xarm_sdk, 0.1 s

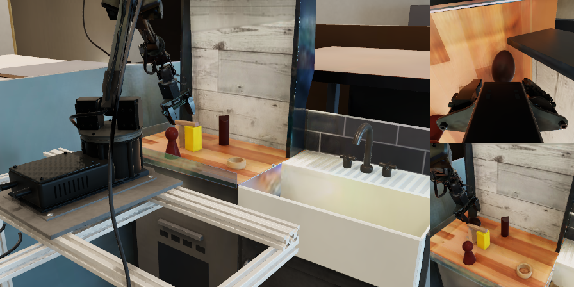R 390 236 64, 29 -13 -95, 95 -10 30, 53. Camera -396 -559 329, 72 63 -29, 65 -76 0
arm.set_servo_cartesian([389.7, 236.4, 63.8, 162.2, 5.5, 82.4])
arm.set_gripper_position(809)

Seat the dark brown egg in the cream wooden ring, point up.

arm.set_servo_cartesian([395.2, 234.4, 57.8, 162.0, 5.2, 81.8])
arm.set_gripper_position(816)
